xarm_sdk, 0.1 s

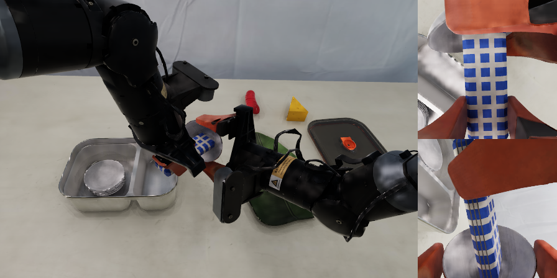R 318 -5 151, 62 76 -20, 28 2 96, 77. L 277 44 159, 16 -16 -97, -75 -66 -1, 34. Camera -7 -6 485, 71 -1 -70, 1 -100 2
right.set_servo_cartesian([318.3, -5.0, 151.2, 101.7, -11.7, 138.2])
right.set_gripper_position(661)
left.set_servo_cartesian([276.8, 43.7, 159.0, -179.4, -13.2, -48.5])
left.set_gripper_position(287)

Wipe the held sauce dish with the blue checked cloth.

right.set_servo_cartesian([318.6, -5.2, 151.3, 101.7, -11.7, 138.2])
right.set_gripper_position(555)
left.set_servo_cartesian([281.3, 43.0, 164.8, -179.4, -12.9, -48.6])
left.set_gripper_position(175)
